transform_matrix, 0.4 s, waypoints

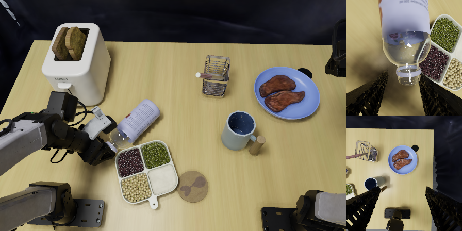R 275 -354 302, 42 2 -91, 1 -100 -2, 94. L 179 233 32, 16 -42 -89, -67 -71 21, 63. Camera -88 2 713, 50 4 -87, 5 -100 -2
right matrix: 0.906 0.011 0.423 0.275 0.003 -1.000 0.019 -0.354 0.423 -0.016 -0.906 0.302; gripper: 0.094
left matrix: 0.720 -0.675 0.161 0.179 -0.568 -0.707 -0.422 0.233 0.398 0.213 -0.892 0.032; gripper: 0.063

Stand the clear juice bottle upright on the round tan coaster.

left matrix: 0.758 -0.630 0.172 0.178 -0.522 -0.743 -0.420 0.226 0.392 0.229 -0.891 0.034; gripper: 0.064
